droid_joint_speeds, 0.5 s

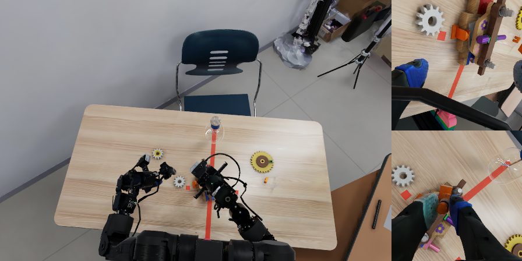R joints 16 8 -42 110 2 10 -69, 307 44 219, 61 40 -69, 74 -61 30, 9. L joints -5 -41 4 88 -87 19 67, 292 180 151, 35 -57 -74, 33 -67 67, 80. Camera -28 50 1249, 44 3 -90, 9 -100 1

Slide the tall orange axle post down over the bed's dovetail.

[0.02, -0.43, 0.00, -0.80, -0.05, -0.87, 0.09, 1.00, -0.24, 0.47, -0.08, -0.80, 0.24, 0.11, 0.03, 0.15]
